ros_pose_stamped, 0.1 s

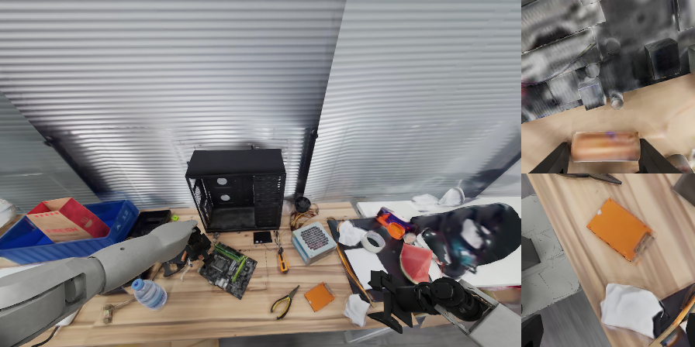R 310 -285 217, 20 45 -87, 90 -43 -1, 89. L 545 338 15, 0 -1 -100, -70 71 -1, 43. Base. Camera 154 60 886, 74 0 -67, 0 -100 0
right_pose: {position: {x: 0.3105, y: -0.2851, z: 0.2174}, orientation: {x: -0.817, y: -0.516, z: -0.214, w: 0.141}}
right_gripper: {position: 0.0890}
left_pose: {position: {x: 0.5452, y: 0.3381, z: 0.0149}, orientation: {x: 0.381, y: -0.925, z: 0.005, w: 0.000}}
left_gripper: {position: 0.0432}
base: {forward: 0.0000, left: 0.0000, turn_left: 0.000}

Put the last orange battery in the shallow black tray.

right_pose: {position: {x: 0.3103, y: -0.2852, z: 0.2172}, orientation: {x: -0.817, y: -0.516, z: -0.214, w: 0.141}}
left_pose: {position: {x: 0.5454, y: 0.3381, z: 0.0152}, orientation: {x: 0.381, y: -0.925, z: 0.005, w: -0.001}}
left_gripper: {position: 0.0337}
base: {forward: -0.0001, left: 0.0000, turn_left: 0.000}
